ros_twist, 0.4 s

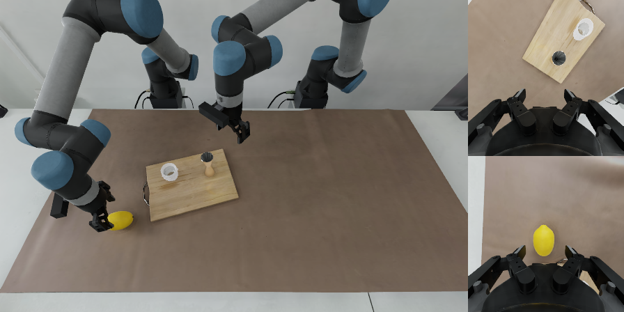R 723 -441 96, 0 0 -100, -97 -23 0, 85. L 500 -51 222, 0 0 -100, -66 -75 0, 85. Camera 981 -48 804, -56 2 -83, 1 100 1

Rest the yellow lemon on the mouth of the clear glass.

right_twist: {linear: {x: 0.009, y: 0.000, z: -0.050}, angular: {x: 0.00, y: 0.01, z: -0.06}}
right_gripper: {position: 0.085}
left_twist: {linear: {x: 0.000, y: 0.000, z: 0.000}, angular: {x: 0.00, y: 0.00, z: 0.00}}
left_gripper: {position: 0.085}
